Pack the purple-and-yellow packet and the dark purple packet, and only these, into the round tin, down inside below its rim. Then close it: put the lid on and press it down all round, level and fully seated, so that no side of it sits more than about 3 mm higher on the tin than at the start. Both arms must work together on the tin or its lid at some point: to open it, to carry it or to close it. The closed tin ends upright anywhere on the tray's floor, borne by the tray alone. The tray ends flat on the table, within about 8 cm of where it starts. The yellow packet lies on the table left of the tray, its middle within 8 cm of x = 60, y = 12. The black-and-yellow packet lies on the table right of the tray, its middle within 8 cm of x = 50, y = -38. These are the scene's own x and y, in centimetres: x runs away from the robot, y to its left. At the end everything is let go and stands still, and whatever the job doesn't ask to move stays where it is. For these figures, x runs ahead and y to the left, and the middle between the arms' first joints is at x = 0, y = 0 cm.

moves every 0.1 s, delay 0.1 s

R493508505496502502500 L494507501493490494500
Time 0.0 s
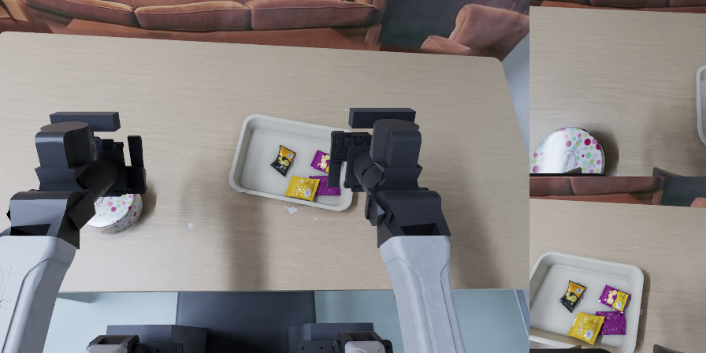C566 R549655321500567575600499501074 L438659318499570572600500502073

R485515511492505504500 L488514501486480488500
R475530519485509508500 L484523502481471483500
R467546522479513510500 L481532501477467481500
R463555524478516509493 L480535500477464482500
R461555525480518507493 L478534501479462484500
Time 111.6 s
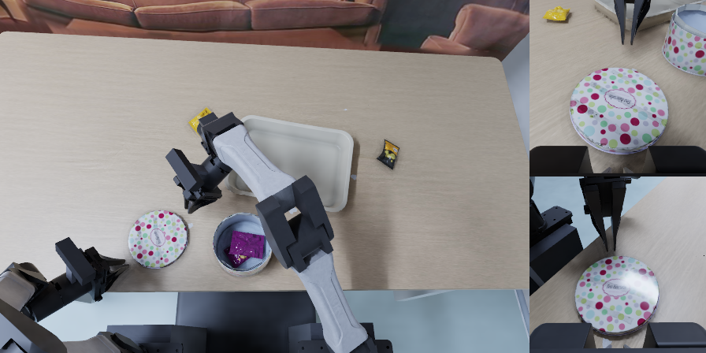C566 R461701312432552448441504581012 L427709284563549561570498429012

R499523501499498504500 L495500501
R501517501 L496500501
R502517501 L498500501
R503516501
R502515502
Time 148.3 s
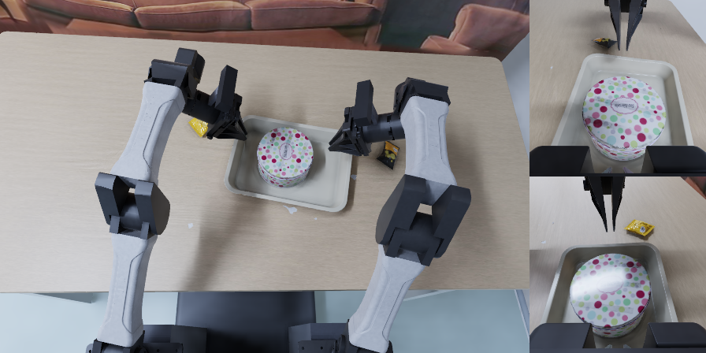C566 R545683347417553515520504598012 L495684354584553492491498400011

done
